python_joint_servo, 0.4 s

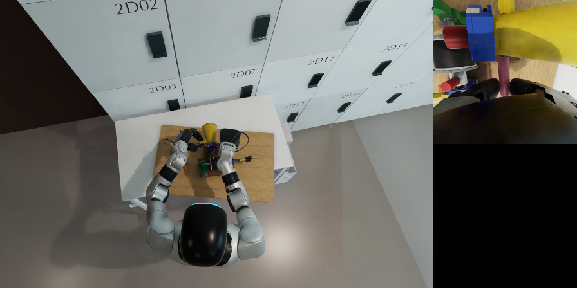R joints -53 6 13 38 -86 33 36, 407 -36 107, -1 19 -98, 99 15 2, 11, tips -26 77 133, -25 94 125, -55 42 57. L joints -49 26 -29 13 -5 62 -7, 393 60 134, 9 -86 -50, 96 20 -17, 12, tips 24 72 126, 29 93 125, 56 43 50. Camera -14 -21 1181, 36 2 -93, 8 -100 1
right.servo_j([-0.917, 0.105, 0.234, 0.664, -1.507, 0.570, 0.637])
right.gripper.move(0.011)
right.move_thumb(-0.026, 0.077, 0.133)
right.move_index(-0.025, 0.094, 0.125)
right.move_middle(-0.055, 0.042, 0.057)
left.servo_j([-0.851, 0.454, -0.505, 0.222, -0.093, 1.078, -0.124])
left.gripper.move(0.012)
left.move_thumb(0.024, 0.072, 0.126)
left.move_index(0.029, 0.093, 0.125)
left.move_middle(0.056, 0.043, 0.050)

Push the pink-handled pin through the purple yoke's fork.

right.servo_j([-0.917, 0.114, 0.242, 0.670, -1.508, 0.566, 0.630])
right.gripper.move(0.000)
left.gripper.move(0.000)
